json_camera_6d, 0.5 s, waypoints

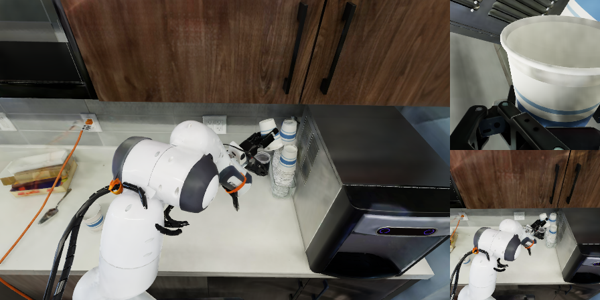R 193 -84 1009, 75 -62 23, -37 -11 92, 73. Camera 1004, 2 -73 -68
{"arm": {"position": [0.193, -0.084, 1.009], "rotation": [0.544, 0.779, 0.312, -0.368, -0.112, 0.923], "gripper": 0.073}}

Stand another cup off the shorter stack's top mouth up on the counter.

{"arm": {"position": [0.116, -0.068, 1.001], "rotation": [0.676, 0.736, 0.023, -0.229, 0.180, 0.956], "gripper": 0.073}}
